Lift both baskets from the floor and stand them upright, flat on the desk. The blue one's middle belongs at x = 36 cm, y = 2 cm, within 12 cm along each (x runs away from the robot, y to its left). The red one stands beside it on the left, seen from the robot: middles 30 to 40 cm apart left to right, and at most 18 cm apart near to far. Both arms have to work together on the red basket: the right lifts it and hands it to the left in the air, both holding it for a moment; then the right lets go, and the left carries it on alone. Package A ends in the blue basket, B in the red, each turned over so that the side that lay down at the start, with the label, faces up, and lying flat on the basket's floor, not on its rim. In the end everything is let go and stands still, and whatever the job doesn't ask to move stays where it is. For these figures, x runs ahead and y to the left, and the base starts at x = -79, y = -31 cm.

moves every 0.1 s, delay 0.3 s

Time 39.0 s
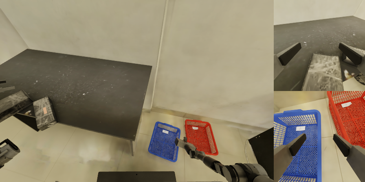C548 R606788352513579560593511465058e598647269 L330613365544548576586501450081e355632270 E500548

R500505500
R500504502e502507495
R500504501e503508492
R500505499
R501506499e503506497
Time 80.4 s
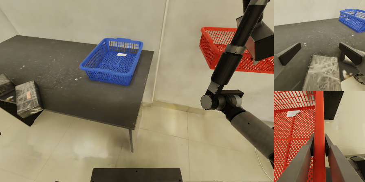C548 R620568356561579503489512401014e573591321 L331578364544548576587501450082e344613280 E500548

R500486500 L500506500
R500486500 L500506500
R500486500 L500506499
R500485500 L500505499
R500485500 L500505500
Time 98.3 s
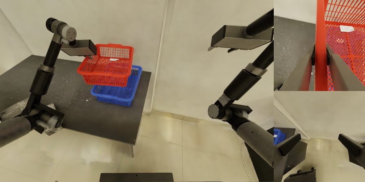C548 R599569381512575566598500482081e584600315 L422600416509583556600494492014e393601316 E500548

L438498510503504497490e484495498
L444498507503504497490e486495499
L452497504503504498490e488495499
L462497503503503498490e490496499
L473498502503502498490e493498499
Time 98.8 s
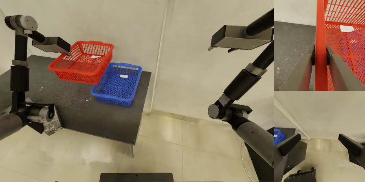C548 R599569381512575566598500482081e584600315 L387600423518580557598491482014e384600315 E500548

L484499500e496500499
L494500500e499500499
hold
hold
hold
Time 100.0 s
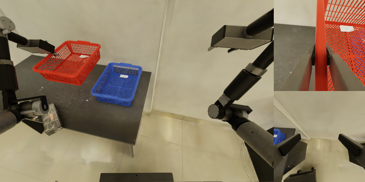C548 R599569381512575566598500482081e584600315 L364608430520577560597490479014e381597316 E500548

L493535505499502499490e504493503
L500512502e502497502
hold
hold
hold
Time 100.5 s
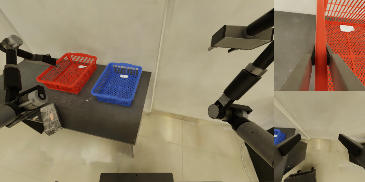C548 R599569381512575566598500482081e584600315 L355631435523579557597489477014e383593318 E500548

hold
L500505500
L500511500
L500514499
L500514499
L500514500
L501508500
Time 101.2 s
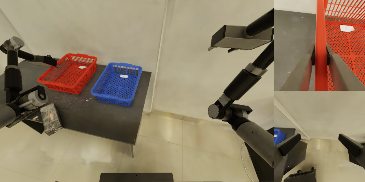C548 R599569381512575566598500482081e584600315 L355634435523579558597489477014e383594317 E500548

L500505499
L500506500
L500504500499500500540
L500501499499500500540e495502498
L501499500500500500525e496503497
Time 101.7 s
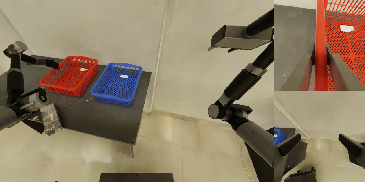C548 R599569381512575566598500482081e584600315 L355638435523579558597489477014e383596316 E500548

L499501499500500501505
hold
hold
hold
hold
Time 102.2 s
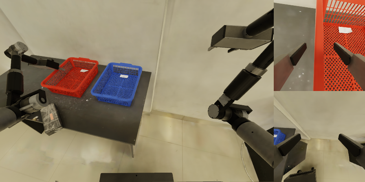C548 R599569381512575566598500482081e584600315 L355639435523579557597488477058e382596316 E500548

L500493500
L500487500
L500486501
L500486501
L500485500
L499491500
L500491500500500500524
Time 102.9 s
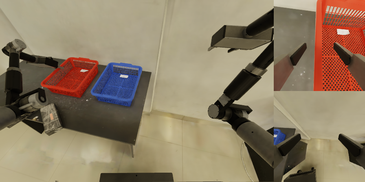C548 R599569381512575566598500482081e584600315 L355634435523579557597489477058e382595317 E500548

L501487500500500500524
L500485501
L500486501e493497500
L500486500e493497500
L498486499
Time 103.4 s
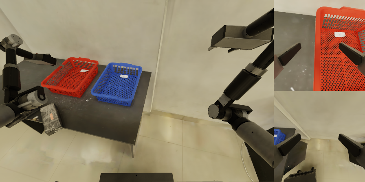C548 R599569381512575566598500482081e584600315 L356628435523579557597488477082e382593318 E500548

L499485500
L500486501
L500492501
L500498500
hold
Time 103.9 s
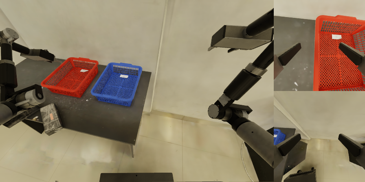C548 R599569381512575566598500482081e584600315 L356620435523579557597488477082e380591318 E500548

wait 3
L500499497500500498500e499502499
L499499489500499494500e498507496
L497498477499496489500e497515491
L494497465499495485500e495522487
L491495454499495482500e494526483
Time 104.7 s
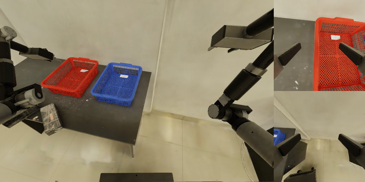C548 R599569381512575566598500482081e584600315 L356619433526578558596485478082e380593317 E500548

L489492442499495481500e493529479
L486489432500495482500e493532476
L484490424500495484500e493532473
L485490417499496487500e493531471
L488492413499497491500e493529470
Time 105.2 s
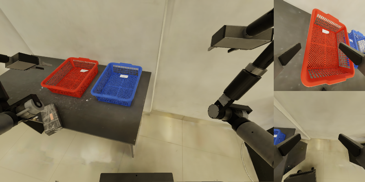C548 R599569381512575566598500482081e584600315 L352615405545567559587452487082e377605308 E500548

L491494413499497495500e494527470
L494498418498498498500e494523471
L497501426498498501500e495519474
L499502438497498502500e496515478
L501502454497499502500e497510484
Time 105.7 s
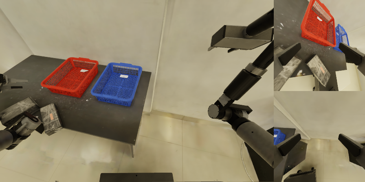C548 R599569381512575566598500482081e584600315 L347611358553560559579439492082e373620294 E500548

L501502474e499506491
L500501491e500502496
hold
hold
hold
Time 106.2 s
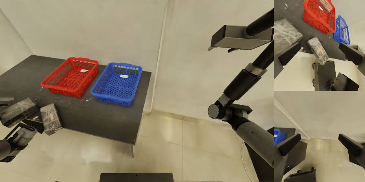C548 R599569381512575566598500482081e584600315 L348612338551564558580440495082e372626286 E500548

hold
L503507499499500497500e503503497
L511525493497502487500e512511490
L522547484495503475500e523519481
L530560476495502467500e532525472
L535563468496500461500e536527466
L534558462497498460500e537524464
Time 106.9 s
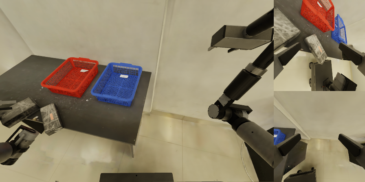C548 R599569381512575566598500482081e584600315 L352622335564555554567426496082e377630281 E500548

L530549462499496464500e534519466
L523536467500494472500e528513472
L514521478500495483500e518507483
L505508492499498494500e507502493
hold
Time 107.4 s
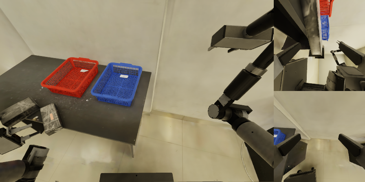C548 R599569381512574566598500482081e584600315 L369650316583505556506400500082e393641266 E500548

hold
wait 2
L506499503
L511499506
L512499507
L512499507
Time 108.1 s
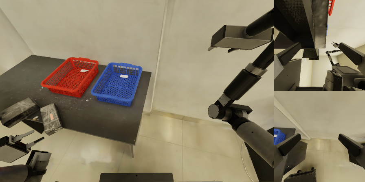C548 R599569381512575566598500482081e584600315 L371652314581501558501400500082e397643263 E500548

L513499507
L513498507
L507499504
L507499504
L511499506
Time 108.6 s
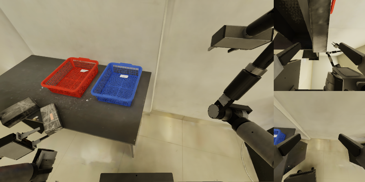C548 R599569381512575566598500482081e584600315 L377652318581501558501400500082e403642264 E500548

L512499507
L512499507
L512498507
L512498506
L508499504
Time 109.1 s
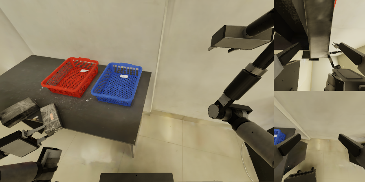C548 R599569381512575566598500482081e584600315 L383651321581501558501400501082e408642266 E500548

L502500502501500500460
L500500500501500500460
L500499500500500500460
L500499500500500500460
L500500500500500500470
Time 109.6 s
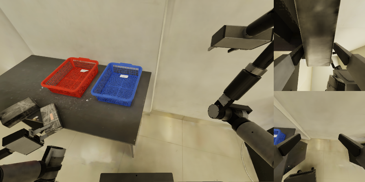C548 R599569381512575566598500482081e584600315 L386651323581500558501400500045e411641266 E500548

L500500500500500500470
L500499500500500500470
L500493500
L500488500
L500486501
L500486500
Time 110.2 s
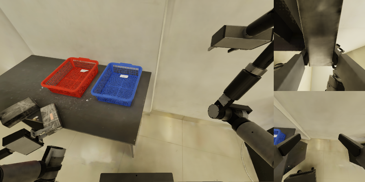C548 R599569381512575566598500482081e584600315 L386650323581501558501400501031e411641267 E500548

L500486500
L500486501
L500486501
L500486500e500500500
L500492500e500501497
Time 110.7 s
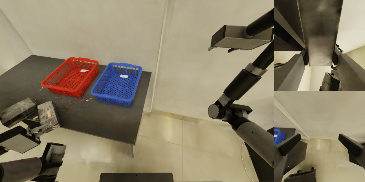C548 R599569381512575566598500482081e584600315 L386643323581501558501400501031e412640270 E500548

hold
hold
hold
L499498503501500502490e498499501
L494493512506501507490e492499504
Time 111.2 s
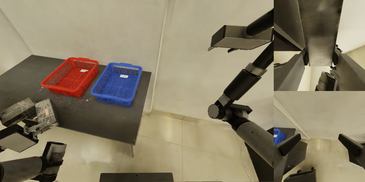C548 R599569381512575566598500482081e584600315 L386639323581501558501400500031e411639271 E500548

L489486523512502513490e484498508
L487480532516503518490e478496511
L485476538520504522490e474495513
L485472540522504525490e471493514
L487470541522505526490e470492514
L490470539522506525490e470490514
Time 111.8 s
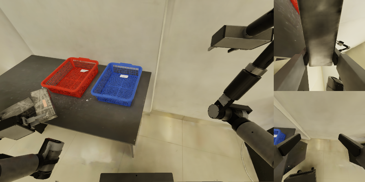C548 R599569381512575566598500482081e584600315 L380632337582509556527407475031e403638275 E500548

L492472534520505523490e473490513
L494476529517505520490e477491510
L497481521513504515490e482492508
L498488512507502509490e490495505
L499496504503501503490e496498502
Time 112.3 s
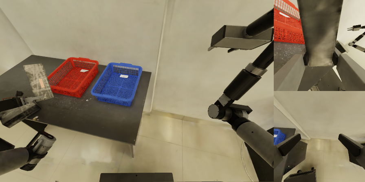C548 R599569381512575566598500482081e584600315 L375617357580524555558445440031e390634281 E500548

hold
hold
hold
hold
L500499504500500501490e498498501
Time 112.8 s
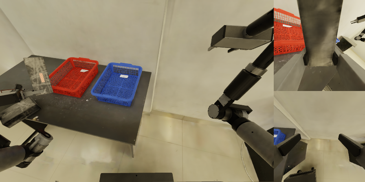C548 R599569381512575566598500482081e584600315 L375614360580526554560454435031e385632283 E500548

L500498515502500504490e495496504
L502497530506501508490e492493508
L503496542508502512490e489490511
L504497552509502516490e486487514
L506498559512503521490e484485516
L507500564513504525490e483482517
L506503566514504529490e482480518
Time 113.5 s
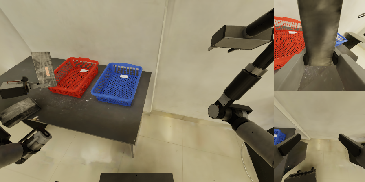C548 R599569381512575566598500482081e584600315 L375613378574534557566474430031e381628287 E500548

L504504566515505533490e482478518
L502505563515507535490e482476519
L500505559515508537490e482476518
L497503554515509538490e484476516
L495501548514510537490e486477515
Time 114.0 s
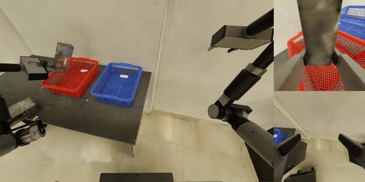C548 R599569381512575566598500482081e584600315 L377615415553554565556534425031e372618296 E500548

L495499541512510534490e488479513
L495498534511509531490e490481510
L495497527509508526490e491485508
L496498519506506519490e494488506
L497497511503503511490e497493504
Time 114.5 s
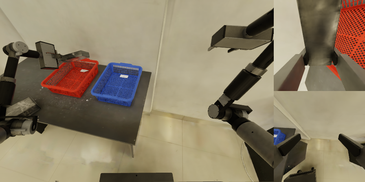C548 R599569381512575566598500482081e584600315 L374616440525563574503576435031e365607304 E500548

L499499503501501504490e499497501
hold
hold
hold
hold
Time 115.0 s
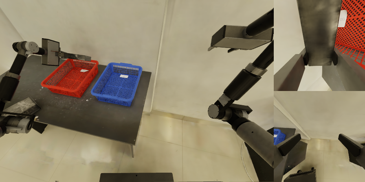C548 R599569381512575566598500482081e584600315 L373615446518562576485578440031e363603306 E500548

L500505500
L500511500
L500514500
L500514500
L500514499
L500514499
L500509500
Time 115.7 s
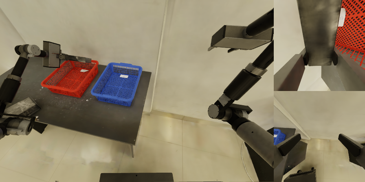C548 R599569381512575566598500482081e584600315 L372621446517562577484578440031e363605305 E500548

L501509500
L501512500
L500514499
L500514499
L500514500
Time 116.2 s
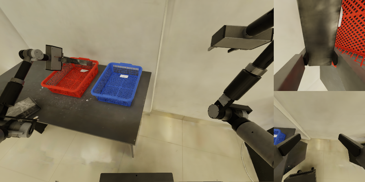C548 R599569381512575566598500482081e584600315 L373627446517562576484578440031e364607303 E500548

L500514500
L500508500
L501508500
L501512500
L500514499
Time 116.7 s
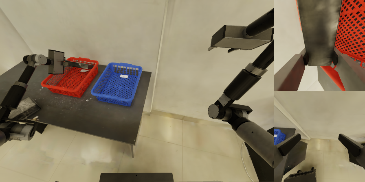C548 R599569381512575566598500482081e584600315 L372634445517562576484578440031e365610302 E500548

L500514499
L500514500
L500514500
L500508500
L500504500
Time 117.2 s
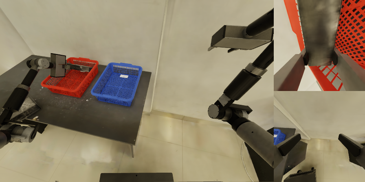C548 R599569381512575566598500482081e584600315 L372641445517562576484578440031e366611301 E500548

L500505500
L501501503500500500529
L502494506500500500529
L500497500496500501516
L498502491491500502500
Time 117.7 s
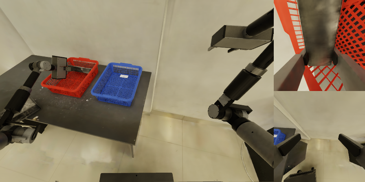C548 R599569381512575566598500482081e584600315 L372644446517562576484578440043e366611301 E500548

L498503489491500502500
L497502490492500502500
L497503490491500502500
L498502490491500502500
L497502490491500502500
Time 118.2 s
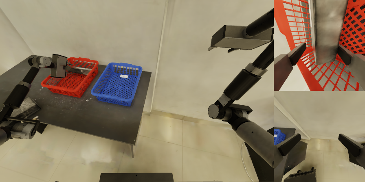C548 R599569381512575566598500482081e584600315 L372645442516572567483569430059e366607304 E500548

L497503489491500502500
L498494494495500502500
L500486500
L500485501
L500486501
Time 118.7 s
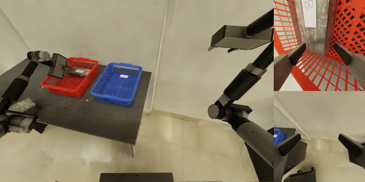C548 R599569381512575566598500482081e584600315 L370646436513583555481556420059e365602308 E500548

L500486500
L500485500
L500485501
L500485501
L500486500500500500523
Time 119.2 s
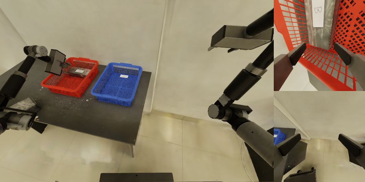C548 R599569381512575566598500482081e584600315 L370638437512582555480557420059e365599309 E500548

L500486500500500500523
L500485500
L500485501
L500486501
L500486500
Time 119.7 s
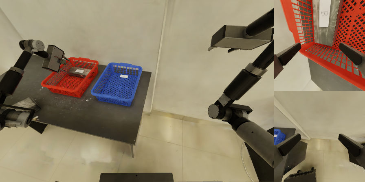C548 R599569381512575566598500482081e584600315 L370630437512583555481556420082e364596311 E500548

L500485500
L500485500
L500492501
L500498501
hold
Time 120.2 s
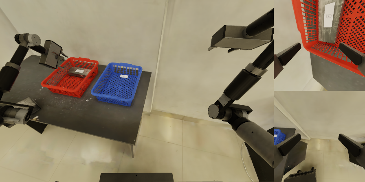C548 R599569381512575566598500482081e584600315 L370623437512583555481556420082e364593312 E500548

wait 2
L500500499e500502499
L501503498500500502500e502504499
L501506497499500504500e504506499
L502509494498500506500e506508499
L503510492498499508500e508511498
L504512491498498509500e511514497
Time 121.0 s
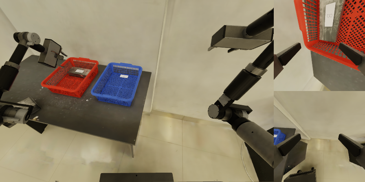C548 R599569381512575566598500482081e584600315 L370623436509583555479556420082e365594312 E500548

L504512489498498510500e513516496
L505510487499498511500e514517495
L505509486499497512500e516519494
L506507485499496513500e518519494
L507503483501496513500e519521492
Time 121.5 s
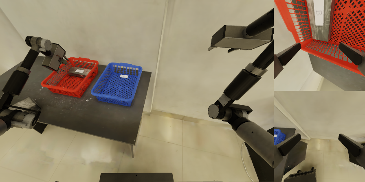C548 R599569381512575566598500482081e584600315 L371628431491585552472548417082e371601311 E500548

L507499481502495513500e520522490
L506496478503493513500e521522489
L508492476504492512500e522522488
L508489473505491512500e523521487
L508485470506490511500e524522485
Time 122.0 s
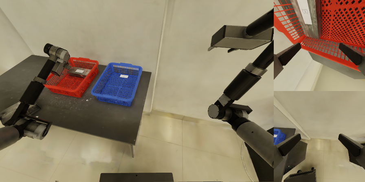C548 R599569381512575566598500482081e584600315 L373628421464578552470543415082e381612306 E500548

L508483466507489509500e525521484
L507481462509488508500e524521482
L506480459510487507500e524520481
L506479455510487505500e524518481
L505480452510486504500e524516481
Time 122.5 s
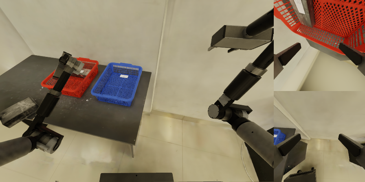C548 R599569381512575566598500482081e584600315 L376618404438560551479549416082e394623298 E500548

L503481450510485503500e523514481
L503483449510486501500e523513481
L502484447510485501500e522512480
L501487447510485500500e521510481
L501490448510486499500e519509481
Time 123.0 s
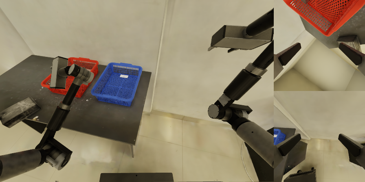C548 R599569381512575566598500482081e584600315 L377606377421545541497565424082e406632288 E500548

L501492450509486499500e518508483
L501494454507487498500e517506485
L501496457507488498500e515504487
L501497462506489498500e512504487
L500498468505491498500e510503490
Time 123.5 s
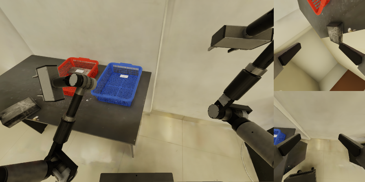C548 R599569381512575566598500482081e584600315 L377600349412540525517577439082e416637279 E500548

L500499474504493499500e508502491
L501500481502494499500e506502493
L501501490501497499500e504500497
L500500496e501500498
hold
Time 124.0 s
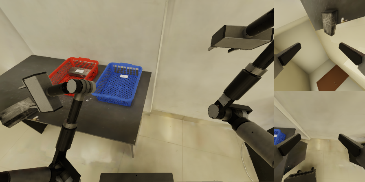C548 R599569381512575566598500482081e584600315 L378599333410540514528582450082e421639274 E500548

hold
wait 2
L498501500501499500500e499501498
L493504501502499502500e496504493
L487507501504498505500e492508485
L481511501505497506500e489511478
